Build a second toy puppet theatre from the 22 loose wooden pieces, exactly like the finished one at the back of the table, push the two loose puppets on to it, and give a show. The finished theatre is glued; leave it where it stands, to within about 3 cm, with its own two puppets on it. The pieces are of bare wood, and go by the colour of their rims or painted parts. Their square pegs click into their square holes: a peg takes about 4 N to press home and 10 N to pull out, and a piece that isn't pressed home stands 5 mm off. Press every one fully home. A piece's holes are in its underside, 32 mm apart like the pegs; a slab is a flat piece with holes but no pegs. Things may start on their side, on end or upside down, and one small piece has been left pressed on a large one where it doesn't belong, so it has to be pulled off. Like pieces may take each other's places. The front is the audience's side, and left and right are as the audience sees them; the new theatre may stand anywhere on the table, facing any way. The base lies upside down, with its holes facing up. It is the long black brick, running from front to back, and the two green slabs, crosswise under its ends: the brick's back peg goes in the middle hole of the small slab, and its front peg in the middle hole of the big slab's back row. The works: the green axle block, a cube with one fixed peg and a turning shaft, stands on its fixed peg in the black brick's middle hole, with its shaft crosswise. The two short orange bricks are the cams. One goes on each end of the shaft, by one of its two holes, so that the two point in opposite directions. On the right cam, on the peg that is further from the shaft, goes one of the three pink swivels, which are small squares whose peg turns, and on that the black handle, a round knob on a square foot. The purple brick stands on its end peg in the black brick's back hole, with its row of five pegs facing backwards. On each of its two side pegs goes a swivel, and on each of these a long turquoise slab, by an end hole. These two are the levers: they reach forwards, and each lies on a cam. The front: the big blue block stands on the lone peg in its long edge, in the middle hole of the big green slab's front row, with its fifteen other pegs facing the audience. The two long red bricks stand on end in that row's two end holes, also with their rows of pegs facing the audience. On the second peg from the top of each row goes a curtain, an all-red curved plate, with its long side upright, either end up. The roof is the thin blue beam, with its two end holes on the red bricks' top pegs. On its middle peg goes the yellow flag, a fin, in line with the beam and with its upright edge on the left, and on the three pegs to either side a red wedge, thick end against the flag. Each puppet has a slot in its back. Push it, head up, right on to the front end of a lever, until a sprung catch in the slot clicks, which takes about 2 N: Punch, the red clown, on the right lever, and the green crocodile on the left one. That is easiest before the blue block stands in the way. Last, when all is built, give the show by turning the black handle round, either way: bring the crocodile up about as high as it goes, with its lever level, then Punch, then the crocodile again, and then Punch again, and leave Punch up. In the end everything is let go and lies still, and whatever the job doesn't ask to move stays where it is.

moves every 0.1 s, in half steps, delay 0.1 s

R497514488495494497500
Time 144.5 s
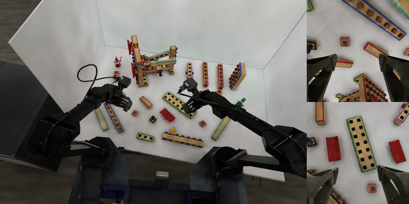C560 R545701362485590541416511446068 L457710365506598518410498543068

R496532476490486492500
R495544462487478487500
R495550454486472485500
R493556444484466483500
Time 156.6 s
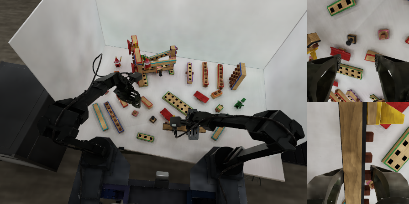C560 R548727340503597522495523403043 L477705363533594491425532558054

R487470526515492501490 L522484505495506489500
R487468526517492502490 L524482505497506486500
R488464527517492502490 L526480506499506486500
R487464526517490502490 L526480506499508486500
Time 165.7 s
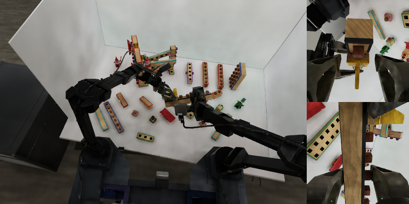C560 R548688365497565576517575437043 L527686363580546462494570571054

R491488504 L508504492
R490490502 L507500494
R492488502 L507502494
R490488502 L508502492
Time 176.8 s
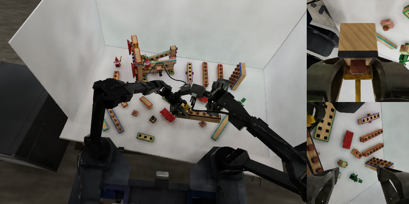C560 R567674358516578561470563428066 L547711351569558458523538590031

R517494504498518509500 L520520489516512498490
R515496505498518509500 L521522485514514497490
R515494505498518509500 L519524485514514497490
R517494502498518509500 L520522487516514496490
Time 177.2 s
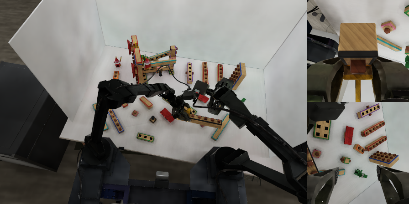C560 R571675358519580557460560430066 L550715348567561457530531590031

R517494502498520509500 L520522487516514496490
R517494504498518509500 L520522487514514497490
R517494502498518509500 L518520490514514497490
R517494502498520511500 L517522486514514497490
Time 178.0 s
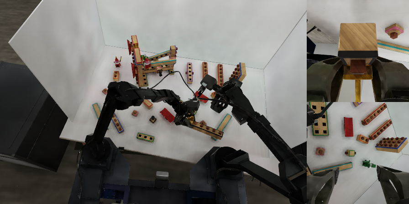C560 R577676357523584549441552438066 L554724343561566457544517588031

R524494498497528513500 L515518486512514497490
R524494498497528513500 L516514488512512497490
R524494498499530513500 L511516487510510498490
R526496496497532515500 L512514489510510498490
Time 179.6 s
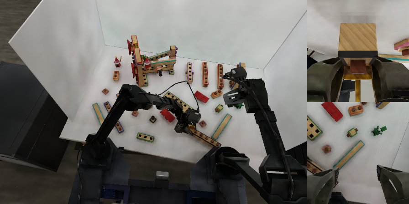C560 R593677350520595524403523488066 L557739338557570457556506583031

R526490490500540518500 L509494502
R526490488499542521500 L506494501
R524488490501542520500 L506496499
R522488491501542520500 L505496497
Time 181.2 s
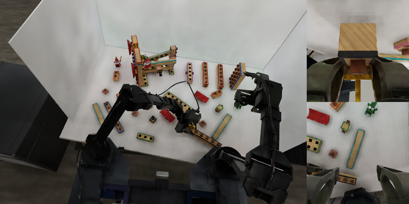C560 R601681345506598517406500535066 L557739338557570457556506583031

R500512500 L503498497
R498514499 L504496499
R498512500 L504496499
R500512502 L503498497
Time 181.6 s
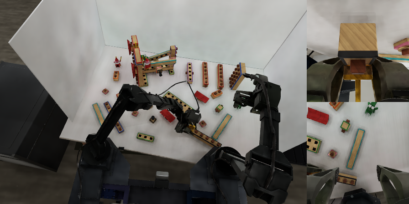C560 R601683345506598517406500535066 L557739338557570457556506583031

R500512502 L504494499
R498512500 L504496499
R499508502
R499504502 L503496497
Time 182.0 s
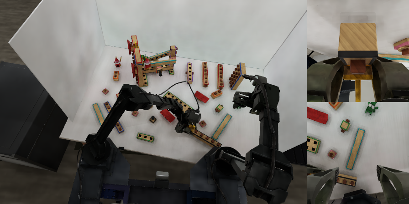C560 R601685345506598517406500535066 L557739338557570457556506583031

hold
L502496500
L504498501
L504496499
L504494499
L504498499
hold
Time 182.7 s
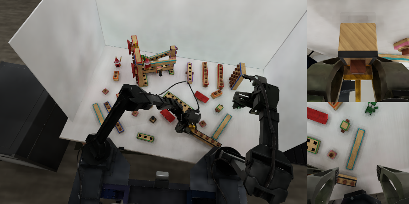C560 R601686345506598517407499536066 L558739338557570457556505583031

L504496499
L503496497
L502496500
L502496500
L503498497
L503496497
hold
L502496500
hold
L502496501
L504494499
hold
L503496497
L502496500
L502496501
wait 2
L500504498502500501490
L498510499504500501490
L497512497
L495514495504500499490
L490516494
L490516492
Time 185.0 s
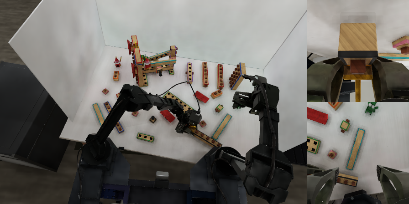C560 R601686345506598517407499536066 L558739338558570459557501582031

L488520494501500504490
L486524493
L490522492503500503490
L488524493
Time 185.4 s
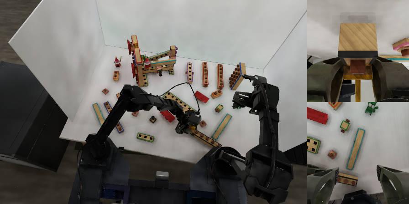C560 R601686345506598517407499536066 L558741338558571460557500582031

L488522491502500501490
L488522493
L488520494
L488520494
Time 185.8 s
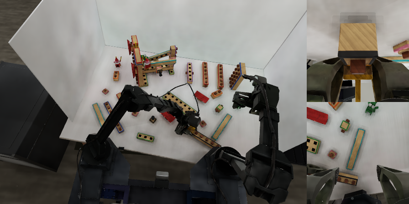C560 R601686345506598517407499536066 L558742338559571461557497582031

L488522494
L490518494
L491514496
L491510498
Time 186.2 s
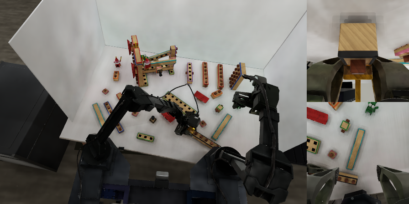C560 R601686345506598517407499536066 L558744338558571461557498582031

L493510496
L493508496
L491510496
L493506497
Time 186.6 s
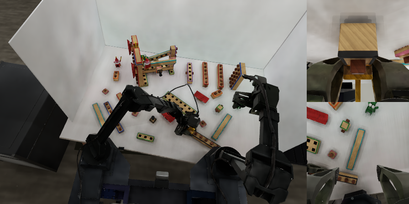C560 R601686345506598517407499536066 L558744338558571461557498582031

L493506497
L493506496
L493508496
L493506496
L493506496
L493508496
L493508496
L493508496
L491508496
L493506497
L493508496
L490510494
L493508496
L493506497
L491508496
L492506494
L493508496
L490508494
R490506502500494502469 L493506496499500502525
R479512505501484504469 L493506496499500502525
R479514505501484504482 L493508496499500502521
R477516505501482504500 L493506497
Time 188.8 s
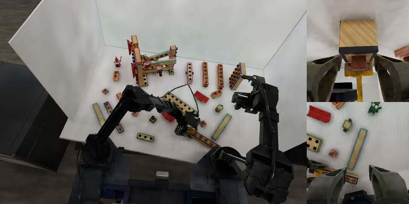C560 R599686346504598518405498532037 L558744338558571461557498582053

R475520506501480504500 L490508494
R468524505501478506500 L493506496
R473520506501482506500 L493508496
R474522502501484506500 L490496500
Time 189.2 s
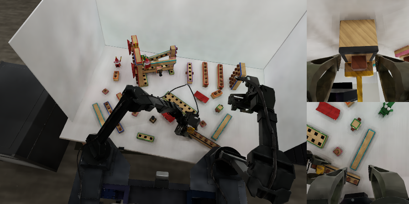C560 R595689347500598519402496521036 L558744338558571461557498582055

R474520504503482505500 L485486506
R472522502501480506500 L480478511
R470520503501480506500 L479466517500496500500
R476516504501484506500 L484466518
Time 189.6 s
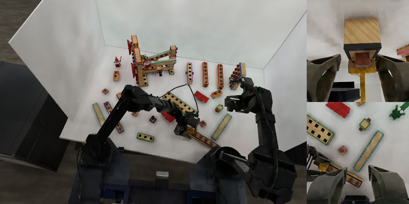C560 R591692348495598521401493510036 L557743337557572460558499581055

R476518502501486506500 L480472519
R476520502503484505500 L475472518496496501500
R471522501503480505500 L472470521496498499500
R469522501503482505500 L471470523496498499500
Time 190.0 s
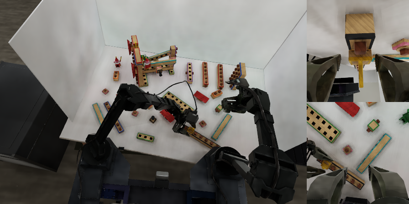C560 R588694348490597522400490500036 L554739339558571460558499582055

R475518500501484504500 L474476519
R477516499503486503500 L472484519493496497507
R477516497503486503500 L469494517491498496507
R477516499503484503500 L464500523488498494500
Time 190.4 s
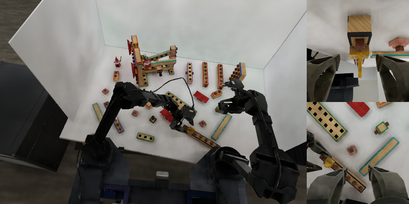C560 R584696349487596523401488490036 L551736342559569458558500582060

R475516500503484505500 L462502523488498494500
R475518500503486505500 L459508520487498497500
R479516497501488504500 L464510514487498499500
R479516497501486504500 L464510513489498496500
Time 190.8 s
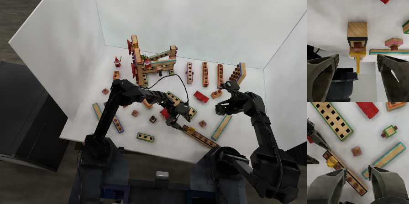C560 R580699349483596524403487481036 L546734346562564454558502581061

R477516497503486503500 L464508514488498493500
R474518494503486503500 L461506519488496491500
R476516495503486505500 L461506519486494491500
R476516495503484505500 L461506519486494491500
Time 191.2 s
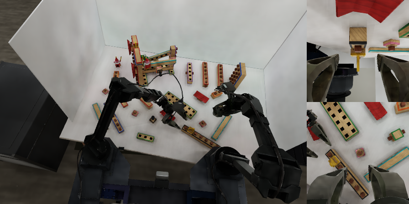C560 R577701349479595524405486473036 L542734349566558451558503581061

R478514495503486503500 L464506514488496493500
R476516493503486503500 L482512502491498496500
R470520493505482505500 L498518492491498498500
R468524493505480505500 L509518486493500497500
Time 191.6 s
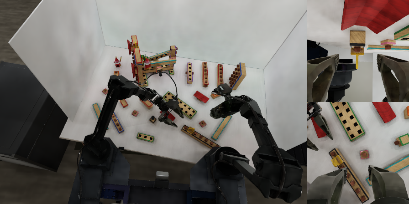C560 R574703348475594525408485464036 L538735352569552450557504582061

R469522491505480505500 L515518484495500497500
R469524489505480505500 L510512489
R470524486505480505500 L504506493
R468524487507480503500 L500504498
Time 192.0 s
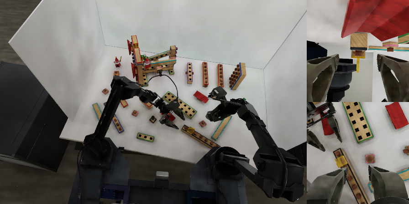C560 R569706347470592526414486451036 L540737350570550449557505582061

R470522486505482503500 L498504499
R470524486507482503500 L498504500
R472524484507482503500 L496504499
R471526482507480503500 L497504497
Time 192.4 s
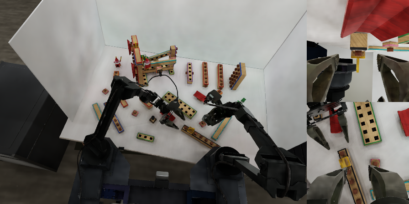C560 R564709346467590527420488441036 L540737350570549449557505582061

R473526482505480503500 L497504497
R475524481507482503500 L496504499
R479522480505484503500 L497504497
R479522480504486501500 L498502499
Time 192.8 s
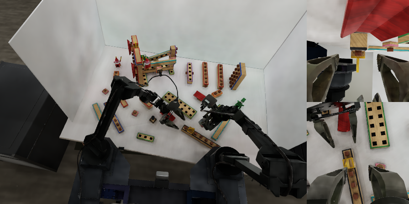C560 R561713344463589528428492431036 L540737350570549449557505582061

R481522480502488501500 L496504499
R483520481504486499500 L497504497
R489516486502490500500 L497504497
R490516484500492500500 L496506499
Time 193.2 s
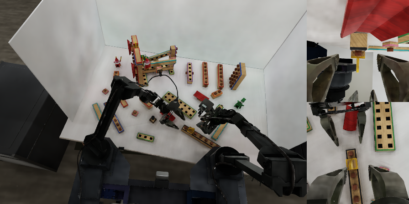C560 R558715342461588528434495425036 L540737350570549449557505582061

R490516482500492500500 L497506497
R490516482500492500500 L497504497
R490516484502492500500 L499502496
R490516482500492500500 L498504499
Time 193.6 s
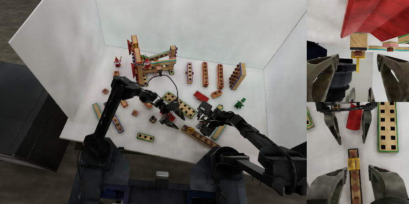C560 R557717340460587528438497421036 L540737350570549449557505582061

R492514483500494500500 L497504497
R492514483500494500500 L496506499
R494516483 L497504497
R494512485498496500500 L495506495
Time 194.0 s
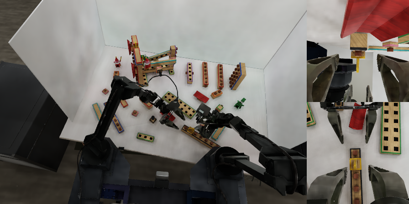C560 R556718339460587529441500419036 L540737350570549449557505582061

R493512487498496500500 L496504499
R493514487498496500500 L497504497
R493516487498496500500 L497504497
R493516489 L497504497
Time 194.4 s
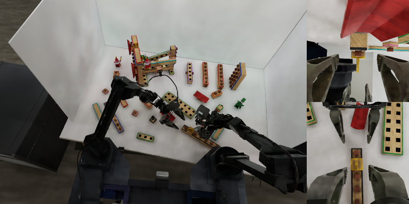C560 R555720339459587529443501418036 L540737350570549449557505582061

R493516489498496499500 L498502500
R493518487 L497506497
R495514487 L497504497
R497510488 L497504497
